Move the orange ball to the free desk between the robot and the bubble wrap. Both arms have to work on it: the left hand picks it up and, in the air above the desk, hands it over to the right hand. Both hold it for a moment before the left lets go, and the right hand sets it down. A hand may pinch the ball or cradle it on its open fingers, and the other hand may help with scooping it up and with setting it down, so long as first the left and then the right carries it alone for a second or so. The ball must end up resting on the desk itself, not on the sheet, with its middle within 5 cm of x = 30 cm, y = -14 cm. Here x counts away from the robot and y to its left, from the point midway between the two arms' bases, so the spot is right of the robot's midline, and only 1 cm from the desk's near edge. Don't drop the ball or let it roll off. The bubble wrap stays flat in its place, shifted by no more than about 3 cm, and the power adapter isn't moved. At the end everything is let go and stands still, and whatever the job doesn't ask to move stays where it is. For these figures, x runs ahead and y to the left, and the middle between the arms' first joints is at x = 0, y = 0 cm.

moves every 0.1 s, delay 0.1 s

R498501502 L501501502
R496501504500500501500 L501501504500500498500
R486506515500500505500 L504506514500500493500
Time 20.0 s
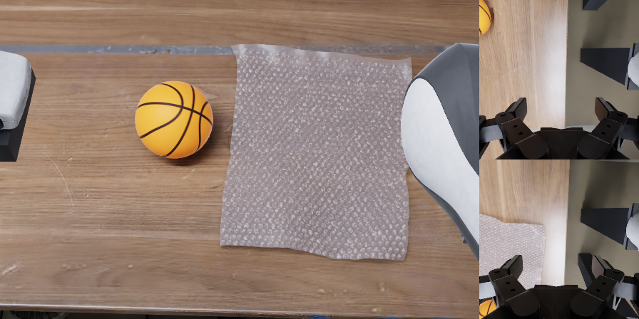C559 R558650326500600499501499400085e559565209 L433651327499600497501497400085e434564211

R476510526500500508500 L507510525500500488500
R461519542500500513500 L512518541500500481500
R451526555499500516500 L516525554499501476500
R444533565498499519500 L519532564499501472500
R441538570497499520500 L519536569498501471500
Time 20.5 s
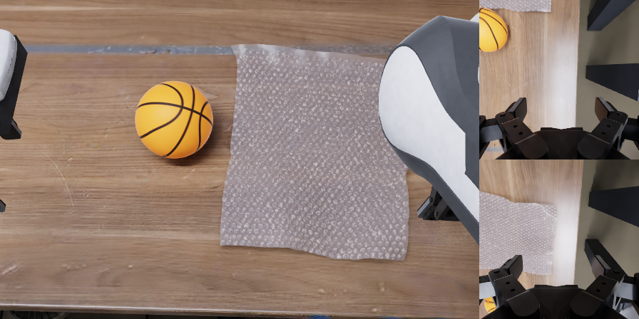C559 R547653336487599503500503400085e561561219 L436655337518598499501499400085e431561222

R441543573497499520500 L518540572498501471500
R442546574497499520500 L517542573498502472500
R444548574498499520500 L517545573499502472500
R445549574499499519500 L516546573500502472500
R446550572499500519500 L516547570500502471500
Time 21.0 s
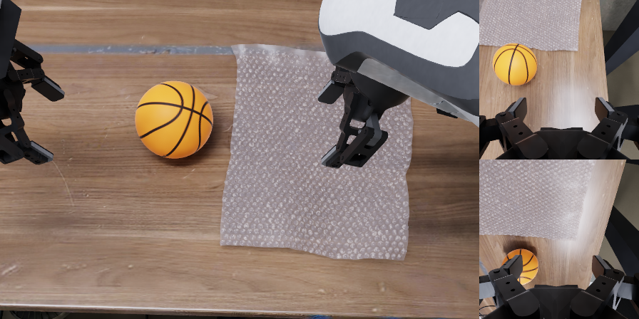C559 R524666359460592501499501400085e559557252 L443667360554584500502499400085e429558255

R447551571500499519500 L516548568500503471500
R449552568500499519500 L514548565500503471500
R451552565501499519500 L511548562500503471500
R458547555500499516500 L509542553501502474500
R464541546500499515500 L507537546501502477500
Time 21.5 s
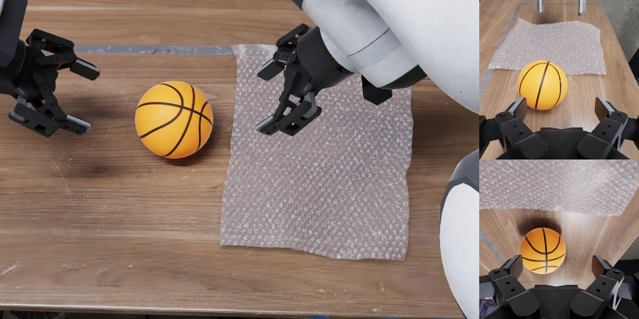C559 R505683381439579502498501400085e551566282 L449683381580560500501499400085e430570290

R476527533500499511500 L506525533501502484500
R485515522500498509500 L504513523501502489500
R492505513499498506500 L503504515502501493500
R495500507499498505500 L503497509502501495500
R496498504499499504500 L503496505502501496500
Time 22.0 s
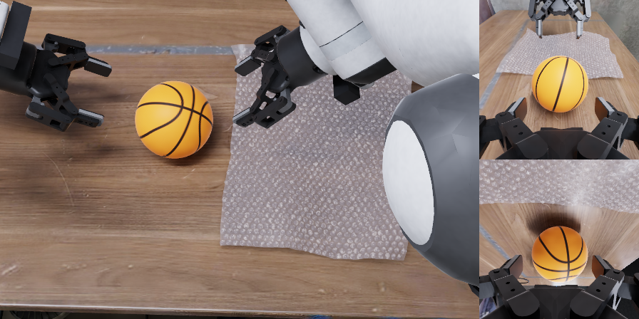C559 R498692390432573502498501400085e548575296 L450692390588548499500498400085e427583305

R496499502499499503500 L502496503501501496500
R496501500499499503500 L502498502501500496500
R496501500 L501500502501500497500
R498502500
R499502501
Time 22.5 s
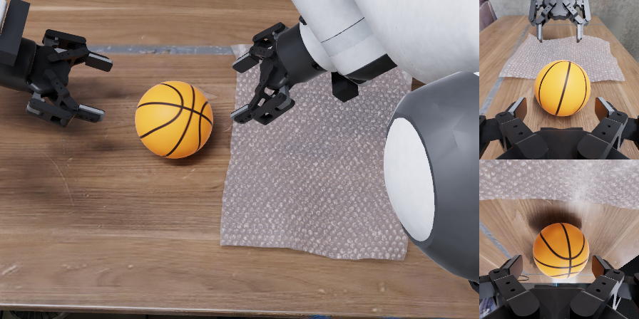C559 R497691391430572501499500400085e548575296 L450691391589546499500500400085e426584306

hold
hold
hold
hold
hold
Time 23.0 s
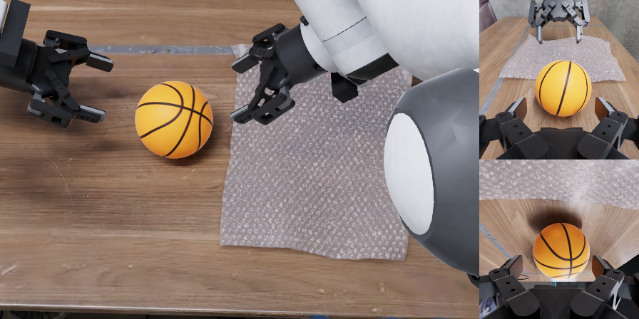C559 R497692391430571501499500400085e549576297 L450691391589545499499500400085e426584306

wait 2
R500504498 L501505498
R498509497 L503512497
R495521495 L507525495
R493532494 L510538494
R490542495 L512549495
R489548498 L513555497
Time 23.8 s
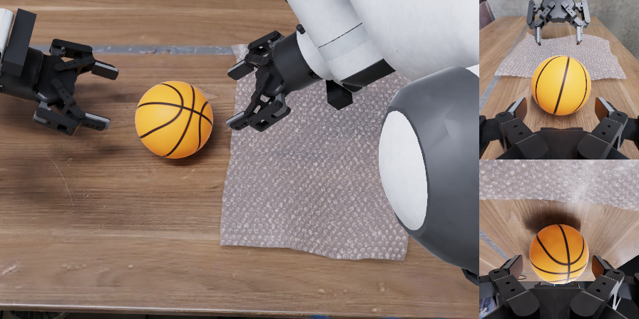C559 R495696390428570500500499400085e548578299 L452697390590544499499500400085e426587308

R488546501501501497500 L514552499
R487542504502501497500 L514546502
R485535506502501497500 L515536504
R483530507502501497500 L516529505
R481524507502501497500 L518521505
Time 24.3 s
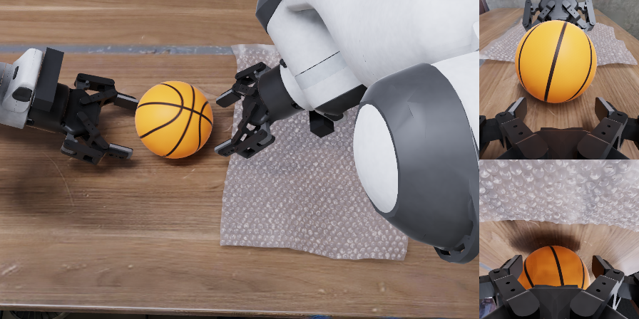C559 R490711388428569499500499400085e546585306 L458713388590543499499499400085e427595314

R481520507502501497500 L519515505
R483516507502501497500 L518511504501500503500
R485513506502502497500 L516509504501500503500
R491510506502502497500 L510507503501500503500
R496508505502502497500 L505507503501499503500
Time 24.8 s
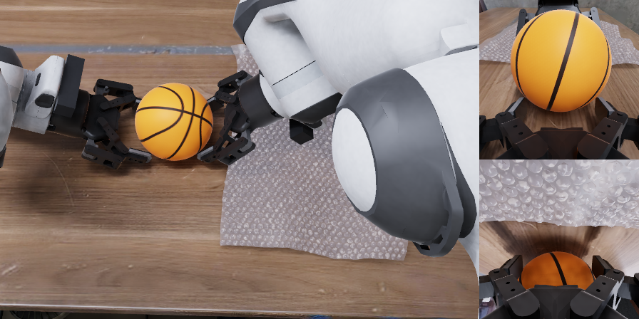C559 R483716388428569499500499400085e543589308 L465716389591542498499499400085e429597316

R498504504502501497500 L503505503501499503500
R498502504502501497500 L502503503501499503500
R499494503502501497500 L502495502501499503500
R499486503502501497500 L502487502501499503500
R500482502501501497500 L502482502500499503500
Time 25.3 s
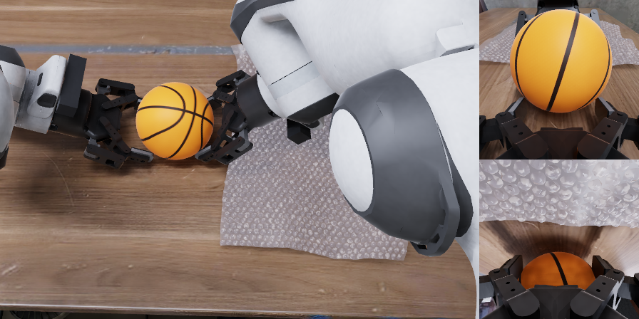C559 R482716389428569499500499400085e543589309 L465716389591542499499500400085e429597315

R500478501501501497500 L501479501500499503500
R501482499500501497500 L501483498499499503500
R501487496500501496500 L502488496499500503500
R502493494499501496500 L502493493498500503500
R502496492499500496500 L502496492498500503500
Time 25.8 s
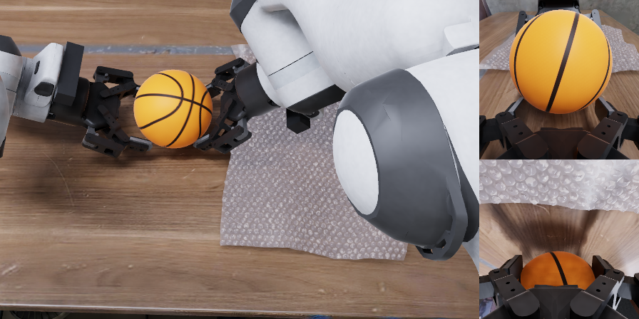C559 R482711391427569501500502400085e543587307 L465712391591542500499502400085e429594314

R502497492498500496500 L502497491498500503500
R502497492498500496500 L502497491498500503500
R502497493499501496500 L501497493498500503500
R502497495 L501497495498500503500
R502498496 L501499497
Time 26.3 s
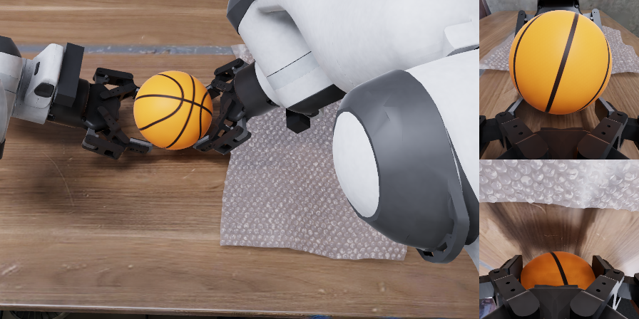C559 R482711390429570500500500400085e543587307 L466711390590543500500500400085e429593313

R502499498 L500500498
hold
L499502500
R500502502 L499502501
R500502502 L498502501
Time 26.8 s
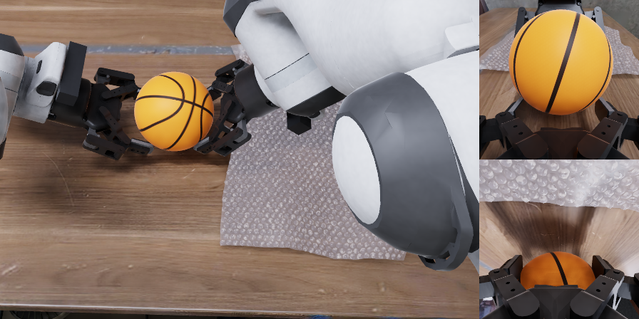C559 R482710389430572501499500400085e542585305 L466710389589545499500499400085e430592312

R500502502 L498502501
R500501502 L499502501
R500501502 L499502501
R500501502 L499502502
R500501502 L499502502
R501494502 L500497502500500497500
R502487502 L501492502500500493500
R504469502500500501500 L505479502500500485500
R506451502 L509466502500500477500
R507430499500500503500 L515452501501500469500
R509415494499500504500 L521444500501500463500
R509407489499500505500 L527438496501500460500
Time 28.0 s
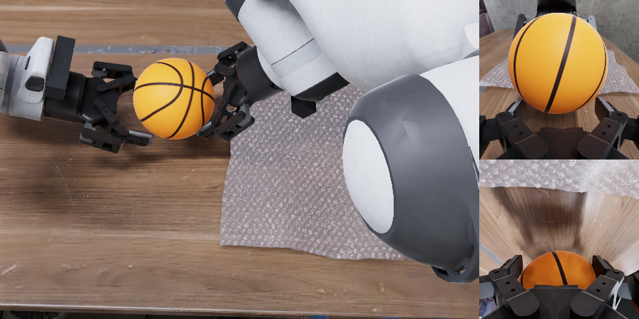C559 R484699391431572502499502400085e544580300 L467701389596529499500498400085e426592313

R510404486498500505500 L532436494502500460500
R509410484498500505500 L534437491503500463500
R508418482498500504500 L534438490503500466500
R508437480498500503500 L531447488503499473500
R509453478498499503500 L526455488504498480500
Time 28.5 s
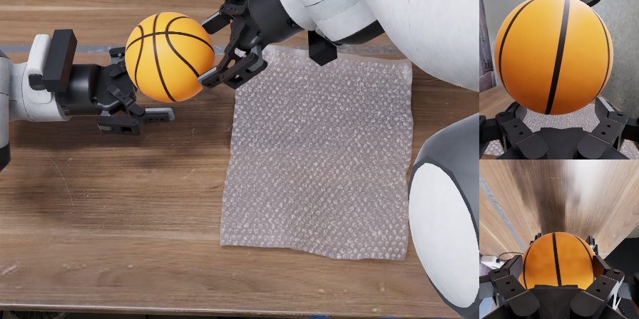C559 R486666389428569503498502400085e549568285 L478681387599488498498497400085e421595313

R511473477498499502500 L520468488504497486500
R514486476498499502500 L515475488503497491500
R522491472497498501500 L513480485503496494500
R529490469497498501500 L513482482503496495500
R537485466498498501500 L517483479503496496500
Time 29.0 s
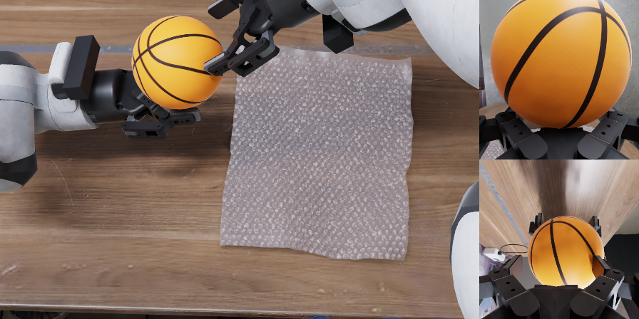C559 R490656385427568503498502400085e552563276 L487675381597477496496497400085e422594313

R542481463 L520485476503495496500
R542481460 L523487475503495497500
R539484458500498502500 L525488474503495498500
R531491458500497502500 L525489475503495499500
R523497458500497502500 L523490477503495499500
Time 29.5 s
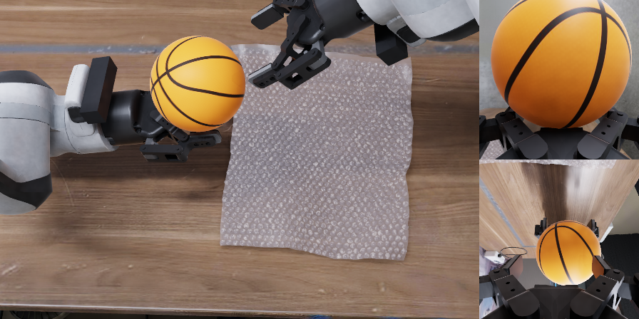C559 R504652376427569503496500400085e556559267 L495674371597474496495498400085e424589310

R515506460500497503500 L519491478503495503500
R510512462501497504500 L515492479503495506500
R509518463501497507500 L509492480503495513500
R510520465501498510500 L505491479503496518500
R514519468501498513500 L501488478504496525500
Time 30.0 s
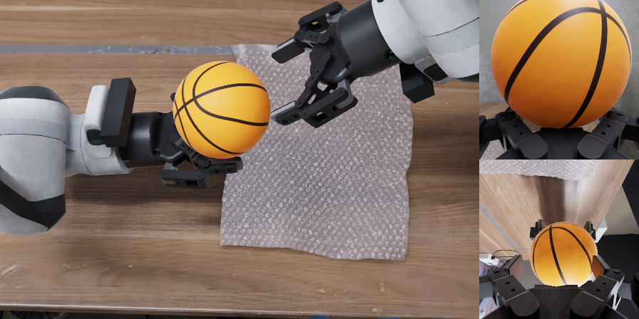C559 R510656365426568501498500400085e558558259 L502675363598482497496498400085e428583305

R518517469501498514500 L498485477503497530500
R517515473502499515500 L494481476503498533500
R514514477502499516500 L492478476503498534500
R506512482502499516500 L490476479502498532500
R501512487502499515500 L489476482502498530500
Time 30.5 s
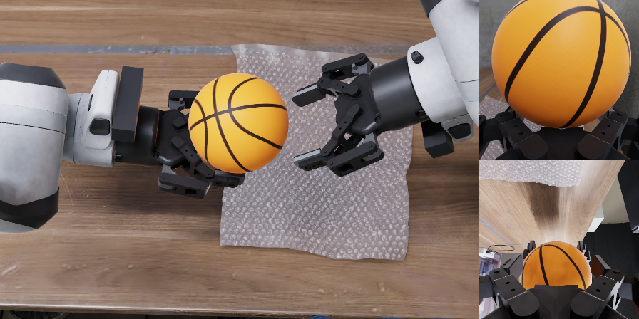C559 R516664355418558501498499400085e560558259 L501674357598520498498499400085e433567285

R497509493502499513500 L489480487502499523500
R495506497502499511500 L491484491502499517500
R494501500502499508500 L495490493501499510500
R493498501502499507500 L499496495500499505500
R493495502502499506500 L502499496
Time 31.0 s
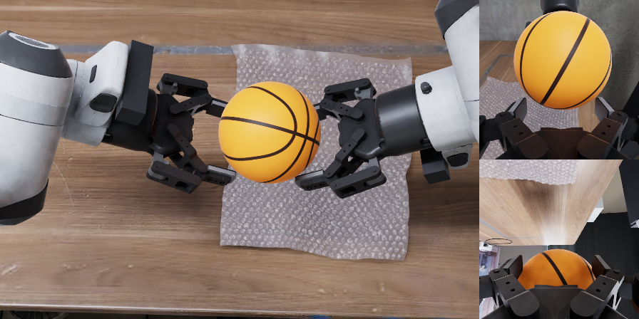C559 R516669353414550500499498400085e560558263 L498668354590543499499500400085e436559267

R492493502502499505500 L504500496
R493493502502499505500 L504499497
R493494502502499505500 L504498498
R493494502502499505500 L504498498
R493494502502499505500 L503498499
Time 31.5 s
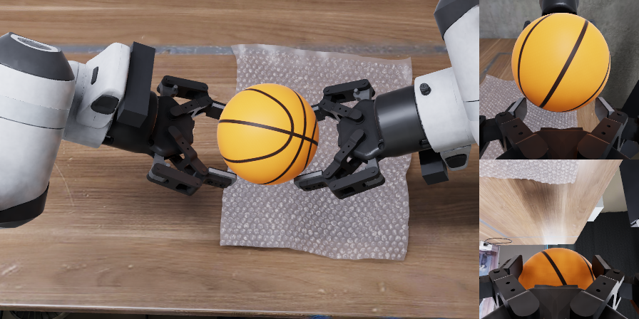C559 R516669353413550500499498400085e560559264 L499669353590544499499499400085e436559266

R493494502502499505500 L503497499
R494495501502499504500 L502497498
R496497501501499503500 L502497498
R498498501 L502497498
R499499501 L502498499
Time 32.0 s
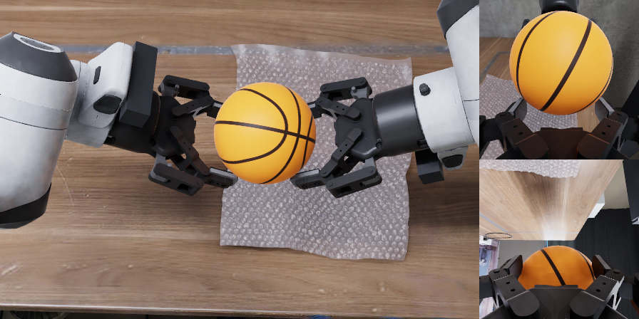C559 R515668353412547501499500400085e560559264 L499668353589545499499500400085e437559265

R499499502
R499500502
R499500502
hold
hold
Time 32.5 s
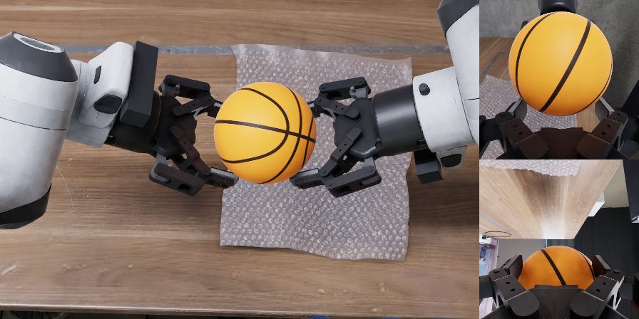C559 R514668353411546500500500400085e560559265 L499668353589545499499500400085e437559265

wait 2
R499501501500501504500 L500499500500500501500
R498503501500501507500 L498498500
R495506500500501516500 L496495500500500504500
R492510500500500522500 L493492500500500506500
R488513500500500529500 L492487499500501510500
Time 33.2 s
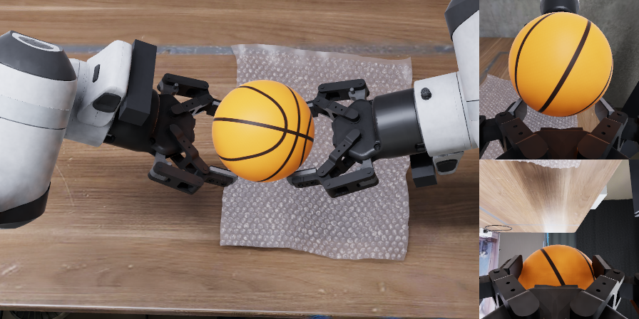C559 R513667353407538502498500400085e561560269 L499667353589546500500499400085e437559264

R485516500500499533500 L491484499501501512500
R481516500501499535500 L493480498501501513500
R479515500501498535500 L496478498501500513500
R480511498501498531500 L500479496501500513500
R483507496501498527500 L504482495501500513500
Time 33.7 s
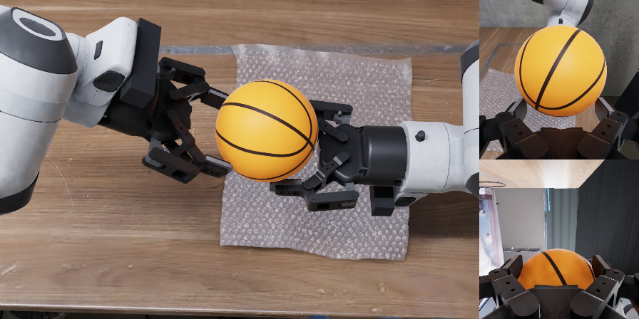C559 R507670352400496502498500400085e563570290 L497661353583556499500499400085e437557256

R491503493501499518500 L507487492501501512500
R500499491500499511500 L508491490501500511500
R510498487500500505500 L506493487501500508500
R517496484 L502494485501500507500
R521497478 L497492481501500505500
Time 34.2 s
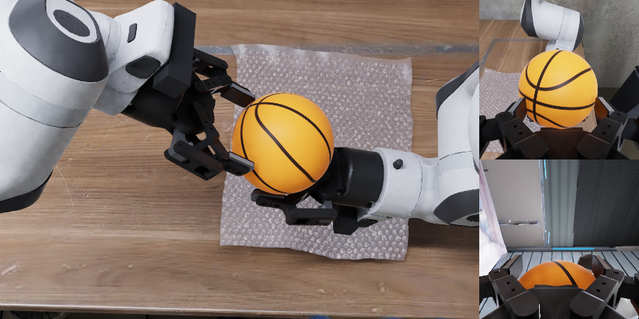C559 R503671350403474502499499400085e564580302 L503655349577563499499499400085e439557247

R524498472 L494490478501500504500
R526499467 L494489476501500504500
R527498464 L496487475501500503500
R527497462 L504492474
R526496462 L510496473
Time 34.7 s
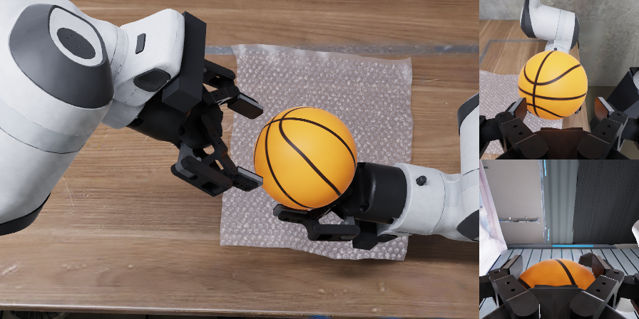C559 R511672345404473502498499400085e567580302 L505651342576565499499499400085e439557237

R525495462500499497500 L519505473
R525494463501499496500 L525511476
R527495464501499491500 L525518479
R529496465500499486500 L524523482501498502500
R533502467500499477500 L516529486501498503500
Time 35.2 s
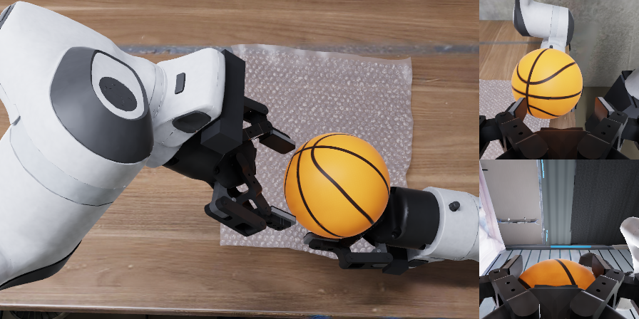C559 R520672336403475502498499400085e571577298 L515654331575566498498499400085e439558232

R535509469500499470500 L511533489501499503500
R535517473499499464500 L507546494501499503500
R534523475499500461500 L505557497
R529531479499500458500 L505569501502501502500
R524536481498500457500 L505577504502501502500
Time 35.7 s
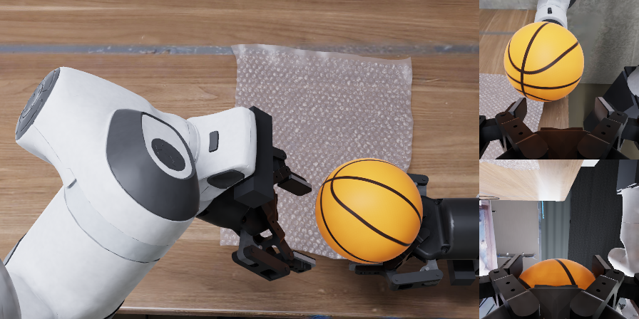C559 R533680331401510501499501400085e571568285 L520668325573568499501498400085e441558236

R517539483498500458500 L506579506501501503500
R513541484498500460500 L508578508501502503500
R509540484499500464500 L509569511
R507539484499499467500 L510561513
R505535485499499476500 L509551513
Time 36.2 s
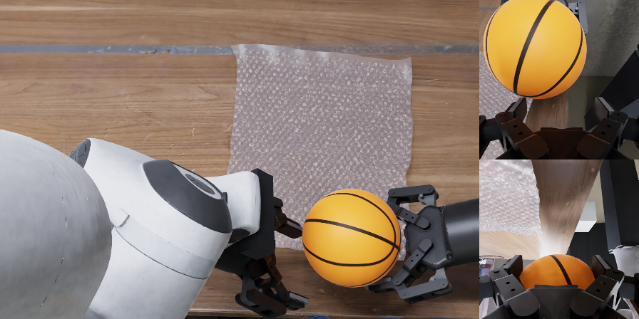C559 R539696330416555502499501400085e566561272 L520693323571571499501498400085e446559258

R504531486499500483500 L507544513
R504528488499501489500 L506538514
R504528489499501492500 L505534514
R504527490499500493500 L503529515
R504525490500499494500 L502525514
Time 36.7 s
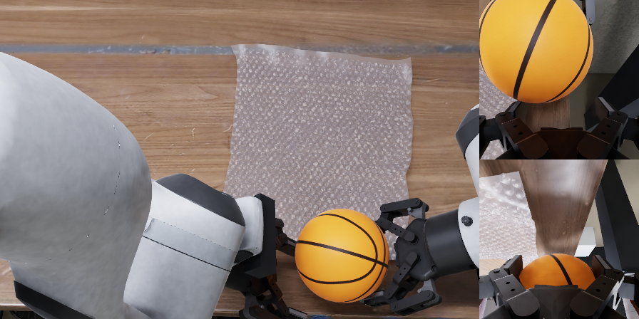C559 R540706329427568502498501400085e563561272 L521706323571571498500497400085e449563275

R505520491500498495500 L500520514
R506515493500498496500 L499515514
R508511495500499496500 L498511514
R510509497501499496500 L496509514
R511507498501499496500 L495508513
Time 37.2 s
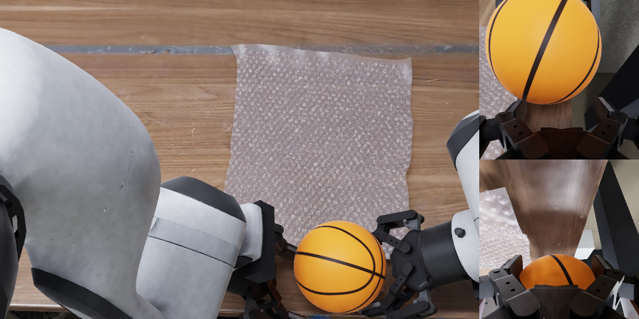C559 R540711327428569501499500400085e563563277 L521711323571570498500497400085e450566280

R512506498501500496500 L494507512
R512505498501500496500 L494507512
R512504497501500496500 L494507511
R512504497501500496500 L495507511
R512504497501500496500 L495507510
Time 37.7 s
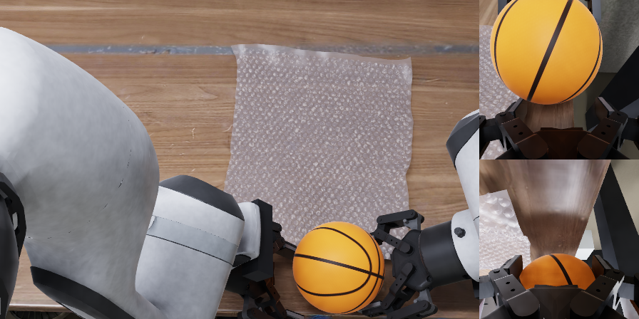C559 R540711327428569500499500400085e563563278 L520711324571570498500498400085e450566280

R512504497501500496500 L496507510
R512504497501500496500 L496507510
R510503496 L497506509
R506502495 L499505506
R502501494 L501503503
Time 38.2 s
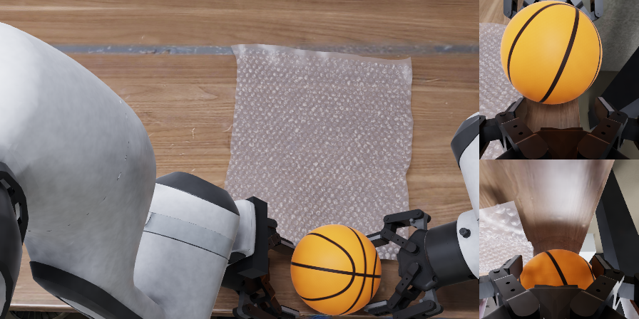C559 R543712328429571502498501400085e563563277 L519712326571571499500499400085e450567282

R499501494 L502501500
R498500496 L502499499
R498500497 L501499498
R498499498
R498499498
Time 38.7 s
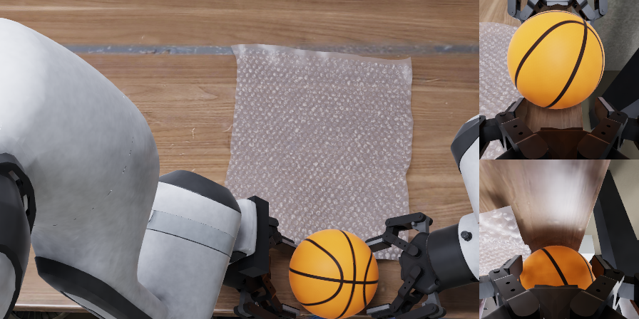C559 R543713327430572501499501400085e563563277 L519713326571571499499500400085e450568283

R499498499
R499498500
R499498500
R500498500
R500498501
R500498501
hold
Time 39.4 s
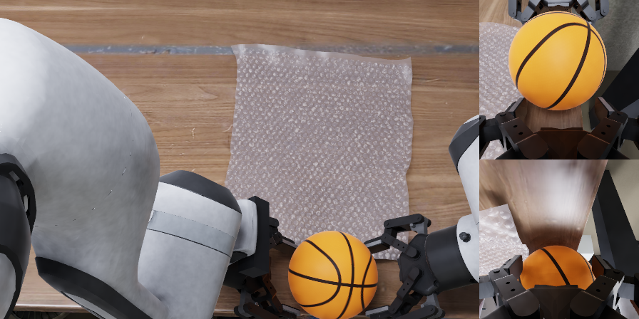C559 R543713326430572501500501400085e563563277 L519713326571571499499500400085e450568283

hold
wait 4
R503499500 L497497499
R505497500 L494495499
R510493500 L489492499
R514490501 L485489500
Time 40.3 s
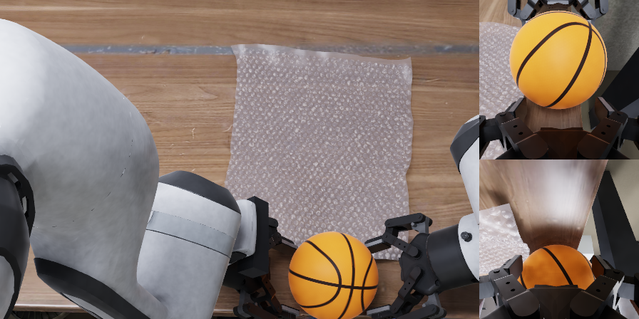C559 R544712326430572501500501400085e563563276 L519713326571571499499500400085e450567282

R518485501 L480484501
R520481501 L477480501
R525471501 L471471500
R529463500500501503500 L467463499
R532456501500501503500 L463456498499500497500
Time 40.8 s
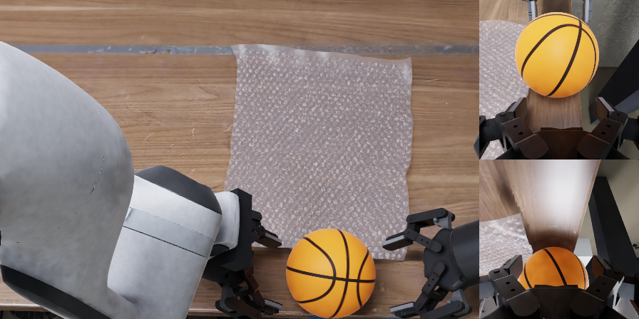C559 R551708326432573500501501400085e565561271 L512708327569572500499500400085e447564275

R534453502500502503500 L461452496
R528458503500502503500 L466457495
R522465503500501503500 L472464493
R512477502499500503500 L482477492
R506487502 L490487492
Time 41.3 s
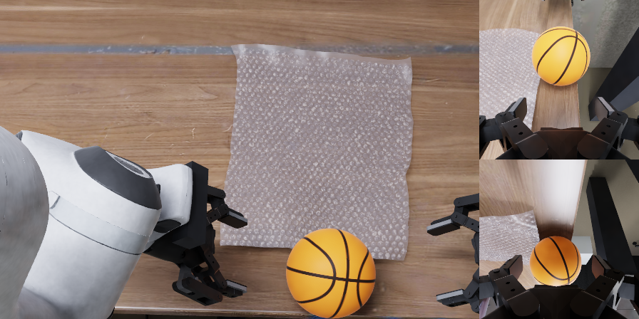C559 R563694326431573502499502400085e567558258 L501695328570571501500501400085e442558259

R502494502 L495494493
R501496502 L497497495
R501497502 L498498497
R502497502 L498498499
R502498502 L498498500
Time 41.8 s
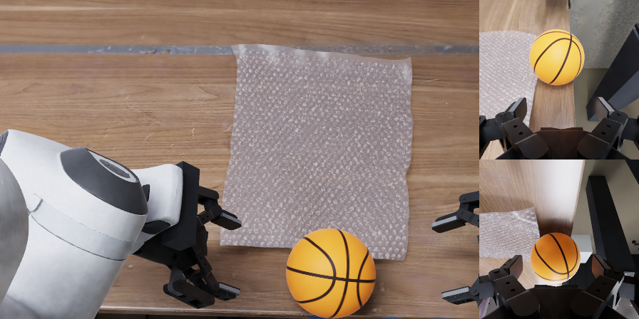C559 R563692326431572502499502400085e567558256 L499693326571571500500500400085e441557254

R503500502
R502502501
R501503501
R500503500
R499502500
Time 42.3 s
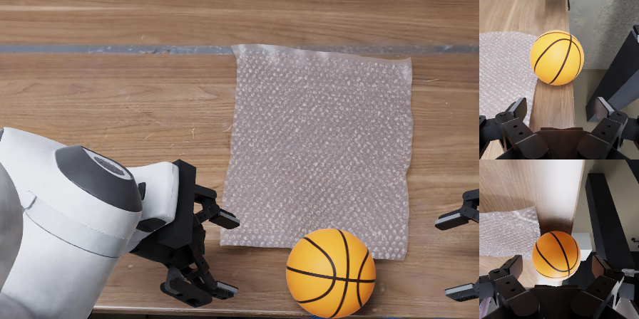C559 R564691326430571501499500400085e568558257 L499692326571570499499500400085e441557254

hold
hold
hold
hold
hold
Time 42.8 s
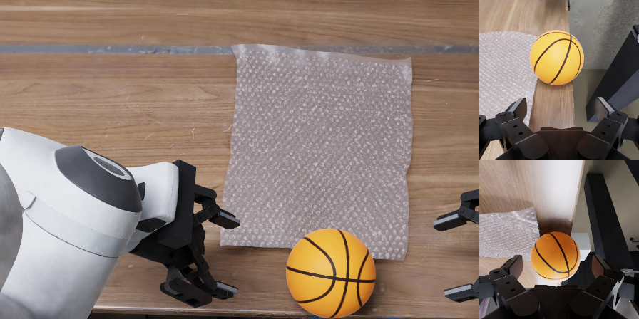C559 R563692326430571500500500400085e568558258 L499692326571570499499500400085e441557254

hold
hold
hold
hold
hold
